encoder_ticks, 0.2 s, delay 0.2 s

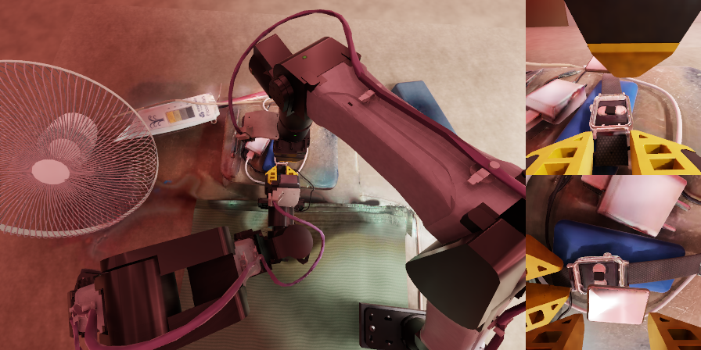R joints 39 131 116 -72 0 -53, 357 -19 72, 5 4 -100, 100 4 5, 37. L joints -67 136 51 70 -70 -14, 306 -12 26, 99 7 -9, 7 -100 -1, 20. Camera 153 1 544, 26 5 -96, 11 -99 -3
2494,3537,3372,1232,2051,1447,37,1286,3591,2627,2840,1247,1893,20

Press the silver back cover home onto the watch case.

2503,3574,3380,1209,2054,1444,33,1286,3591,2627,2840,1247,1893,15
